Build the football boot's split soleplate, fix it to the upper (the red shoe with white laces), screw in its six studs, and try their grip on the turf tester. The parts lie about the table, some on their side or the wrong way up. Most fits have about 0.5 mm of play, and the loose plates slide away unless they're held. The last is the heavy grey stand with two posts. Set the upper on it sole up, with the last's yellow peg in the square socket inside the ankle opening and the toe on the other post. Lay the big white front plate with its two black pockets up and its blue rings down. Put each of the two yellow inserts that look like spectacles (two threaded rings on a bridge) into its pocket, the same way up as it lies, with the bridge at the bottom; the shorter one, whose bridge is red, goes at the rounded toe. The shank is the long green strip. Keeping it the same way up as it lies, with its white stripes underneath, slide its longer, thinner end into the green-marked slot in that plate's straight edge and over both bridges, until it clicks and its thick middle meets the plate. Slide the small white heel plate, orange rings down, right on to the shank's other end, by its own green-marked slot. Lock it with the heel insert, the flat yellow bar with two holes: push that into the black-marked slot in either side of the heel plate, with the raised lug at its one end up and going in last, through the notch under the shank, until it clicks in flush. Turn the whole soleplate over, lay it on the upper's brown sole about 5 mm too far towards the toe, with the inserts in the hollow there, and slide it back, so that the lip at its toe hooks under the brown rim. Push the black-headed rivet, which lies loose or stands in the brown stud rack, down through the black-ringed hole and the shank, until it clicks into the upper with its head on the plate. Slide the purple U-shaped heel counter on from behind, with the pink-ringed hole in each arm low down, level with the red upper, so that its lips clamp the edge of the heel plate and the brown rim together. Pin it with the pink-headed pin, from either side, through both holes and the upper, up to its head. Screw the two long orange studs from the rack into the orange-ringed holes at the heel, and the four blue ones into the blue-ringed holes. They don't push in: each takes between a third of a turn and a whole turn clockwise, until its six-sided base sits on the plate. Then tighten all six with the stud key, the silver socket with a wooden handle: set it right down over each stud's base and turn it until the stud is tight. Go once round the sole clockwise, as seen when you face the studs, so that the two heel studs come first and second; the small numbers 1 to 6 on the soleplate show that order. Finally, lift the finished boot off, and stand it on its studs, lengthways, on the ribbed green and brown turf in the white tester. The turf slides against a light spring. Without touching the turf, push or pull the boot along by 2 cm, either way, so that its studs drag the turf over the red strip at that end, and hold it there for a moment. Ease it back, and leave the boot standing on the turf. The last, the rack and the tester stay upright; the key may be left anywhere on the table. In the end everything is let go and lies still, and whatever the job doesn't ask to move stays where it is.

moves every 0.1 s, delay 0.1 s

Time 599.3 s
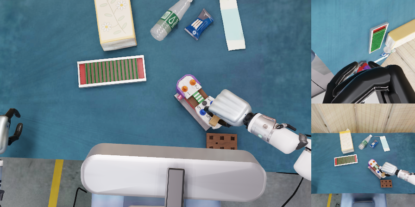C579 R546743283467587465426499567021e603644231 L395736283563567540495453588017e377666214

R503501500498505501490
R502501499
R501501499
R501501499
R501501499
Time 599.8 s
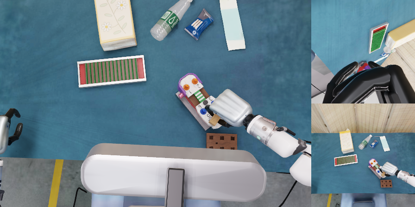C579 R546743283464587466430499572021e604644229 L395736283563567540495453588017e377666214

R502501499
R502501499
R501501499
R501501499
R501501499
R501501499
R501501499
R501501499499495500490
R501501499499490500490
R499502498501486499490
R497502497501485500490
R497501497500491500490
